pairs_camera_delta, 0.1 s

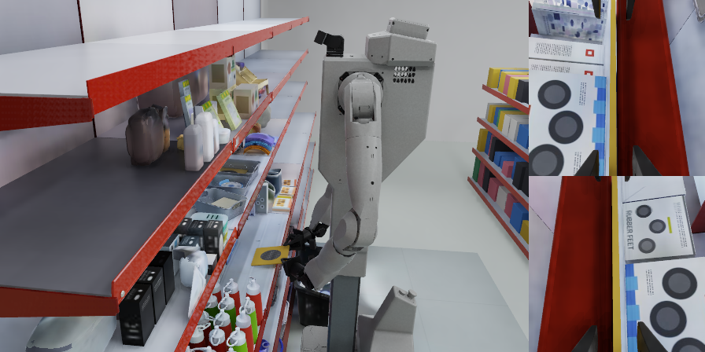R 100 329 2149, -75 32 -58, -17 -94 -30, 23. L 85 374 2026, -50 -18 84, 17 94 31, 20. Camera 1073, 0 -94 -34

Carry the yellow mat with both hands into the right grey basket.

R: position x=+3 y=+2 z=-3 rotation rx=+0.0 ry=-0.2 rz=-0.3 grip=-16 | L: position x=-3 y=-1 z=+0 rotation rx=-0.6 ry=-0.1 rz=+0.3 grip=-15
